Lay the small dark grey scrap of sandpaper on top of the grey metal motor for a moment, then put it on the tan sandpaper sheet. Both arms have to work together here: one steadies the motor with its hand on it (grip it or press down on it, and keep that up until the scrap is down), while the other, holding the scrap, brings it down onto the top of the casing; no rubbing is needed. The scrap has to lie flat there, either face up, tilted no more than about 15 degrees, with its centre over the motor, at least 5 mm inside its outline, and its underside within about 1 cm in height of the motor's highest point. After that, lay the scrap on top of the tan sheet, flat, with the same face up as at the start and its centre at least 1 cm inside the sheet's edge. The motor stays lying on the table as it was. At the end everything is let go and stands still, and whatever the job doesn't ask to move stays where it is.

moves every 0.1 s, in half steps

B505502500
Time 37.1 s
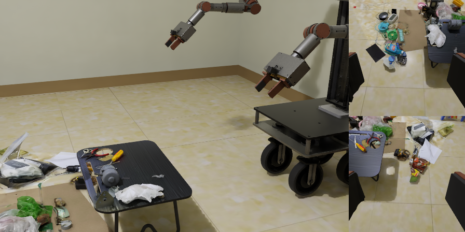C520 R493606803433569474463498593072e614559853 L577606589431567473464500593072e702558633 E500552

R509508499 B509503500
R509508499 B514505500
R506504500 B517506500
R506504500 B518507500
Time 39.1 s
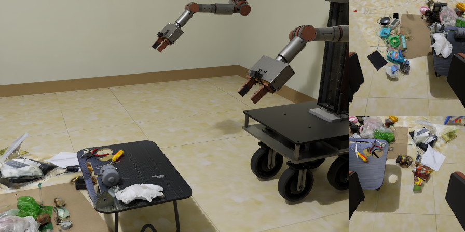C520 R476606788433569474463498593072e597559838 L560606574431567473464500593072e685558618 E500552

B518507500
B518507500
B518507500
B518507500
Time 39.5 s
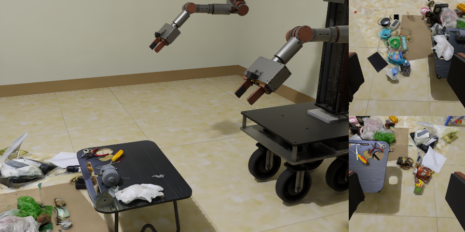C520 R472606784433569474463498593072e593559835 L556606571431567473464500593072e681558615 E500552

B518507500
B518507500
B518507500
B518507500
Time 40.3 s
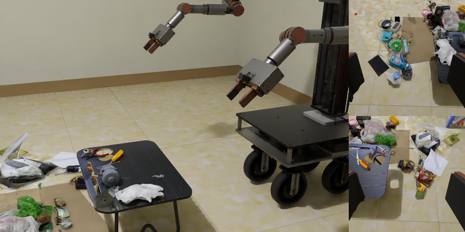C520 R465606778433569474463498593072e586559828 L549606564431567473464500593072e674558608 E500552

B518507500
B518507500
B518507500
B518507500
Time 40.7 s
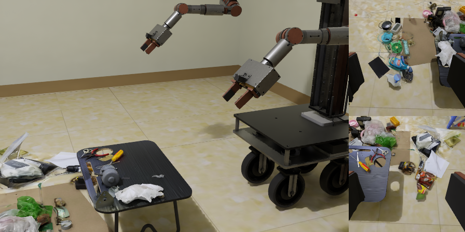C520 R461606775433569474463498593072e582559825 L546606561431567473464500593072e670558605 E500552

B518507500
B519507500
B519507500
B519507500
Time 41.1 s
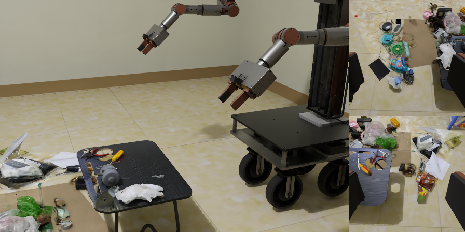C520 R458606771433569474463498593072e578559822 L542606558431567473464500593072e666558602 E500552

B518507500
B518507500
B518507500
B518507500
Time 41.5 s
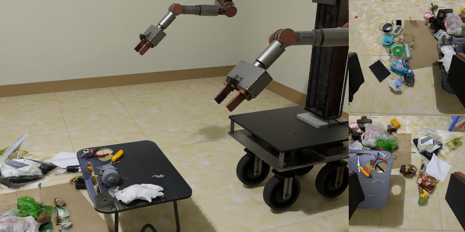C520 R454606768433569474463498593072e575559818 L538606555431567473464500593072e663558598 E500552

B518507500
B518507500
B518507500
B518507500
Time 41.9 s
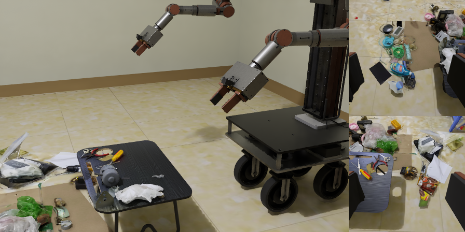C520 R451606765433569474463498593072e571559816 L535606552431567473464500593072e659558595 E500552

B518507500
B518507500
B518507500
B518507500
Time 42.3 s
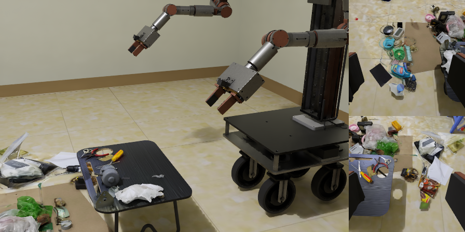C520 R447606762433569474463498593072e567559812 L531606548431567473464500593072e655558592 E500552

B518507500
B518507500
B518507500
B518507500
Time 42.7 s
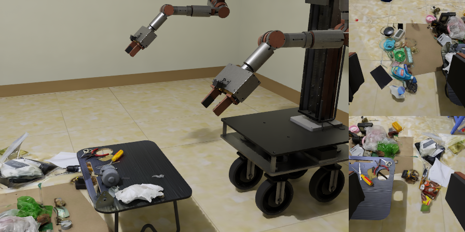C520 R443606758433569474463498593072e564559809 L527606545431567473464500593072e652558589 E500552

B518507500
B518507500
B518507500
B519507500
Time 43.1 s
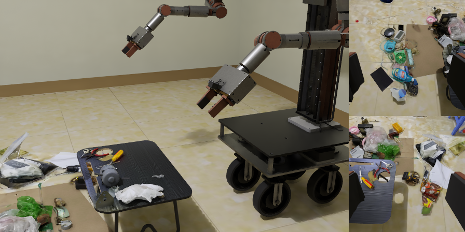C520 R439606755433569474463498593072e560559805 L523606542431567473464500593072e648558585 E500552

B519507500
B518507500
B518507500
B518507500
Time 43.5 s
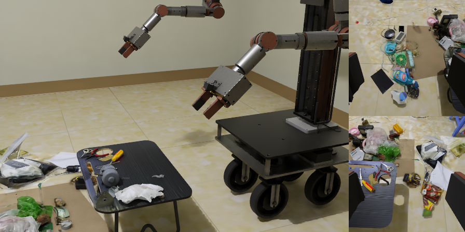C520 R436606752433569474463498593072e556559802 L520606538431567473464500593072e644558582 E500552

B518507500
B518507500
B518507500
B518507500
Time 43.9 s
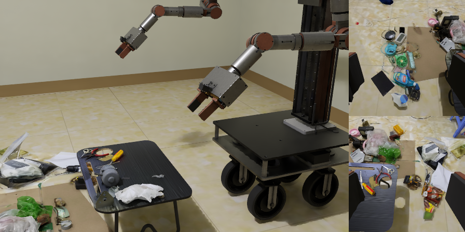C520 R432606749433569474463498593072e553559799 L516606535431567473464500593072e641558579 E500552

B518507500
B518507500
B518507500
B518506500
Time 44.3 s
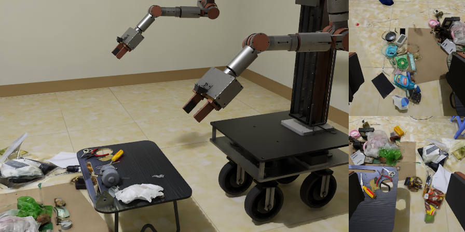C520 R428606745433569474463498593072e549559796 L512606532431567473464500593072e637558575 E500552

B518506500
B518507500
B518507500
B518507500
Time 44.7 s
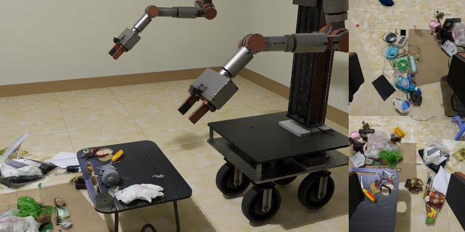C520 R425606742433569474463498593072e545559792 L509606529431567473464500593072e633558572 E500552

B519507500
B519507500
B519507500
B518507500
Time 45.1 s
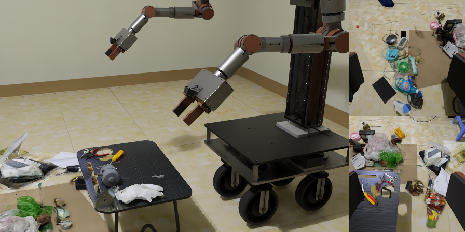C520 R421606739433569474463498593072e541559789 L505606525431567473464500593072e629558569 E500552

B518507500
B518507500
B518507500
B518507500
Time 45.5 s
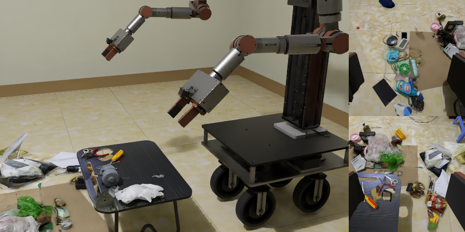C520 R418606736433569474463498593072e538559786 L502606522431567473464500593072e626558566 E500552

B518507500
B518507500
B518507500
B518507500
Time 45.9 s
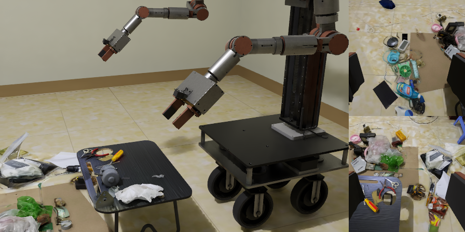C520 R414606732433569474463498593072e534559783 L498606519431567473464500593072e622558563 E500552

B518507500
B518507500
B518507500
B518507500
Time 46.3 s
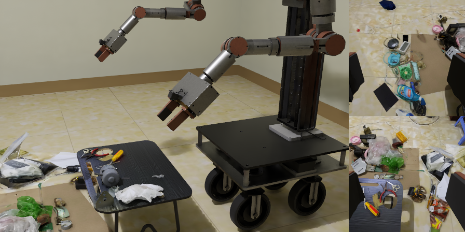C520 R410606729433569474463498593072e530559779 L494606516431567473464500593072e618558559 E500552

B518507500
B518507500
B518507500
B518507500
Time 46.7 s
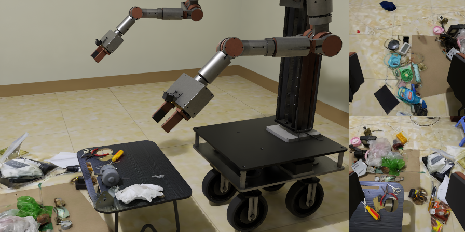C520 R406606726433569474463498593072e527559776 L490606512431567473464500593072e615558556 E500552

B518507500
B518507500
B514505500
B509503500
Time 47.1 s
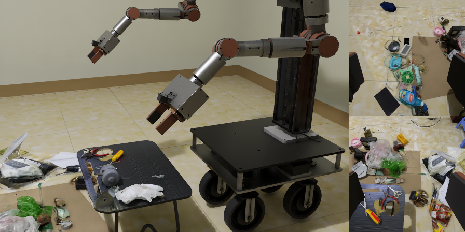C520 R403606723433569474463498593072e524559773 L487606509431567473464500593072e612558553 E500552

B505502500
hold
hold
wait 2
R504498491504492501500 L496498509500504500500
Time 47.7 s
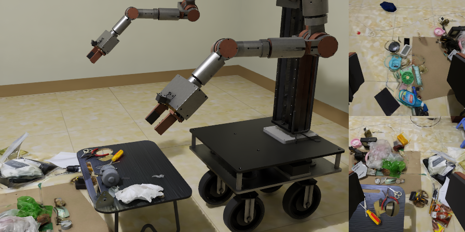C520 R403606722433569474462498592072e522558774 L486606509431567474464500593072e611558552 E500552

R509496482506484502500 L493496517501506503500
R519492462514466503495 L488490536500512504500
R530490445522452504495 L483486553500520504500
R535484434525440508493 L476484570501526507500
